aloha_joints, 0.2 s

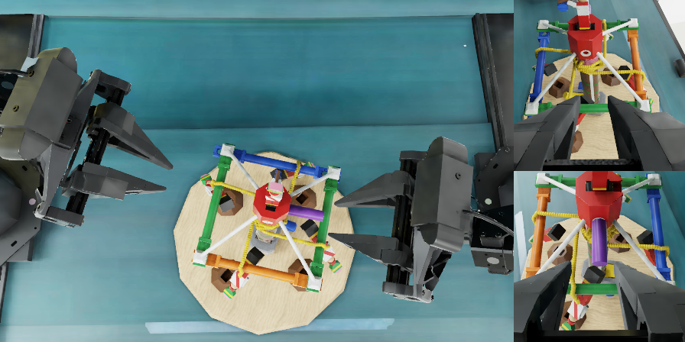R joints 27 -22 34 -48 41 66, -69 -89 264, 17 80 -58, 98 -22 -2, 33. L joints 5 -34 36 -33 33 35, -30 112 316, -22 -84 -50, -97 24 3, 20. Camera -160 12 775, 28 -1 -96, 0 -100 1
[0.084, -0.592, 0.628, -0.571, 0.580, 0.619, 0.29, 0.463, -0.389, 0.600, -0.843, 0.717, 1.152, 0.47]

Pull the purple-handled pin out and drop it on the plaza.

[0.084, -0.592, 0.628, -0.571, 0.580, 0.618, 0.29, 0.412, -0.359, 0.609, -0.849, 0.647, 1.153, 0.49]
